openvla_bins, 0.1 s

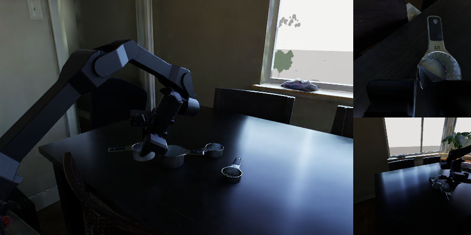R -98 104 694, -48 83 27, -13 -38 92, 3. Camera 405, 0 -95 -32

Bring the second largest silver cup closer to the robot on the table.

128 133 129 128 128 128 0
